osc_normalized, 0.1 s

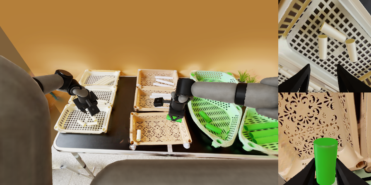R 460 -117 92, -1 0 -100, 97 -26 -1, 29. L 507 323 84, 0 1 -100, -64 77 1, 40. Base. Camera 64 60 677, 70 0 -72, 0 -100 0

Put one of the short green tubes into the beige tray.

[0.001, -0.005, -0.022, -0.003, 0.002, -0.001, 0.48, 0.004, 0.002, -0.005, -0.001, -0.004, 0.000, 0.10, 0.000, 0.000, 0.000]
